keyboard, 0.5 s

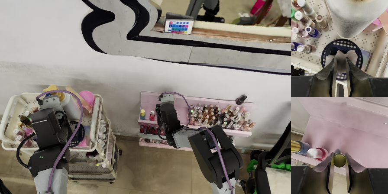R 93 918 439, -15 54 83, 98 0 18, 19. L -277 706 280, -26 63 73, 94 0 33, 16. Camera 988, 1 87 50, 100 -2 0

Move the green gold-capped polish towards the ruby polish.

R> x13 L> x16
